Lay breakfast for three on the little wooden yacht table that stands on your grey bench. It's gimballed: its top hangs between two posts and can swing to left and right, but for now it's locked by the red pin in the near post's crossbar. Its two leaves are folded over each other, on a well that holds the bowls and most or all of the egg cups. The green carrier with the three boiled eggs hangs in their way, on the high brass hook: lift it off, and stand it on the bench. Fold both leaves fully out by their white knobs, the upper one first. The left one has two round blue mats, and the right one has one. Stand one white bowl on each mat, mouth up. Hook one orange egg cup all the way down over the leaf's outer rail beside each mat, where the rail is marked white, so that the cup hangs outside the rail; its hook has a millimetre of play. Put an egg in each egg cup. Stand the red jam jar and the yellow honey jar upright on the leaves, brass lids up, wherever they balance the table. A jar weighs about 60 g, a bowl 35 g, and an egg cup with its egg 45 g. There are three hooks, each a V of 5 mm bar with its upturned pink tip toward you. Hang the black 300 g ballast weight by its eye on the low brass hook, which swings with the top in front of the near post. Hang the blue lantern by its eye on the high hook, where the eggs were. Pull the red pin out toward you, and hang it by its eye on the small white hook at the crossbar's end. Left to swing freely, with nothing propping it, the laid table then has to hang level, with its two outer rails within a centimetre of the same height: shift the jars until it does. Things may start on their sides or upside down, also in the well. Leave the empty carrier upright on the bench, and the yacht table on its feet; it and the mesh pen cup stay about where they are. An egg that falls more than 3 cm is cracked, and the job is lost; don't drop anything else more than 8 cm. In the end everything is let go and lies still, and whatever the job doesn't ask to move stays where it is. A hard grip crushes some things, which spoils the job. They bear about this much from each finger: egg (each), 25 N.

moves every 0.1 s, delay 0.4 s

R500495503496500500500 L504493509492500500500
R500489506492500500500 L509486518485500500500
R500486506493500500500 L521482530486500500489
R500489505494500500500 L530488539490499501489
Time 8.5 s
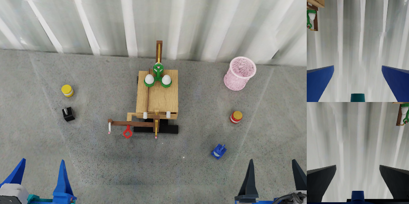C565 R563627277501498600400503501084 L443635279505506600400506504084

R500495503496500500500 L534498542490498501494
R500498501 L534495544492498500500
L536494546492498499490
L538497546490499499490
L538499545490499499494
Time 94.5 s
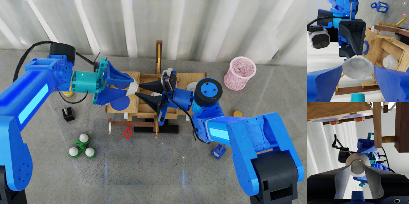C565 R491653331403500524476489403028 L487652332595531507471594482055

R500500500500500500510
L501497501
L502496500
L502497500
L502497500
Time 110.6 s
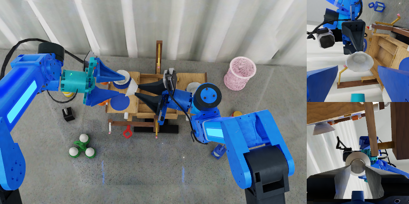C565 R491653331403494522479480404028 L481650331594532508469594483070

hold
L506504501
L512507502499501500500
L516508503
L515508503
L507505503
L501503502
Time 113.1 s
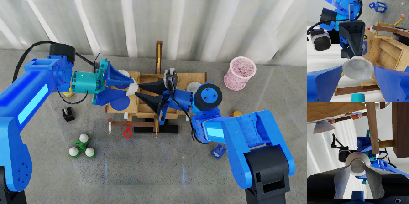C565 R491653331403494522479482404033 L487653332594533507468593483055

L502498499
L501499499
hold
hold
hold
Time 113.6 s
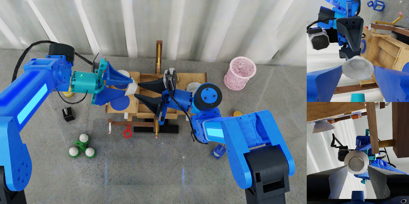C565 R491653331403494522479482404038 L486653332594533508468593483055

R513497498498501498500 L494498499
R526494495497502497500 L487497499501500502490
R544499496493509490500 L487503499506504511490
R554508495488515484500 L489511499511507520490
R557513495486517480500 L493518498514510527490
R558518495485518479500 L494520498516511529490
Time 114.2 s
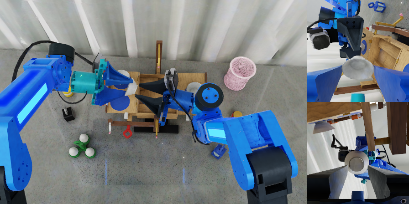C565 R493652330403495523478481404038 L486652332594533507469593483055

R558520494484518478511 L493521499517511530490
R559519493484518478511 L491519500517511531490
R559518492484518478506 L490517501518511531490
R560518491484518478500 L490518501517511531490
R560516491484517478500 L489518502517510531490
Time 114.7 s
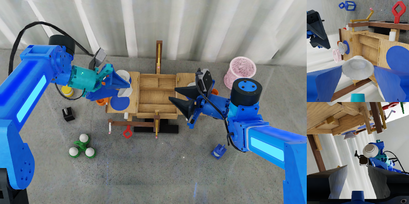C565 R518653327413526543451472417041 L482657332580560505440580506055

R560514491484517479500 L489517503518510531490
R560514490485518479500 L489516504518510529490
R560514490485518479500 L490514506517509528490
R559512491485517479500 L491513506512506520490
R558510491485517480500 L493512505508503512490
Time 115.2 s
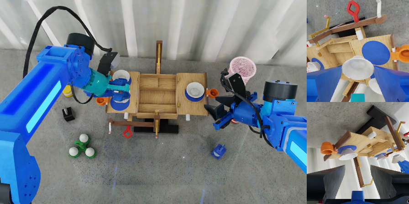C565 R546659324442563552422476442049 L479665331547587513416540536055

R544509492488513485500 L493510504504501506490
R531509493491509489500 L494507504503499503490
R515505497496505495500 L496503503
R507502499499502498500 L496502501
R503501501 L496501502
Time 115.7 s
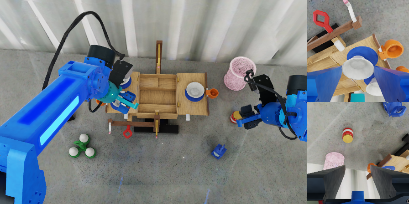C565 R572664319480587545405494469049 L477672332522594525414506551055

R502501501 L496501501
R502501501 L496501501
L497501501
L497500501
L498500500
